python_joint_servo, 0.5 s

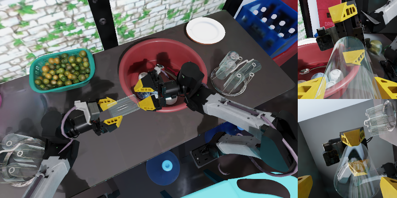R joints 18 73 41 31 -62 104, 271 -64 294, 16 99 0, -26 4 -96, 78. L joints -24 82 45 35 66 0, 264 27 280, 0 -100 -2, -100 0 3, 53. Camera 41 4 808, 37 -17 -91, -41 -91 0
right.servo_j([0.318, 1.279, 0.721, 0.535, -1.087, 1.817])
right.gripper.move(0.078)
left.servo_j([-0.415, 1.427, 0.786, 0.608, 1.158, -0.007])
left.gripper.move(0.053)

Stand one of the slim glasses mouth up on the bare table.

right.servo_j([-0.098, 0.926, 0.733, -0.163, -0.987, 1.260])
left.servo_j([-0.435, 1.132, 0.896, -0.351, 0.824, 0.355])
left.gripper.move(0.043)
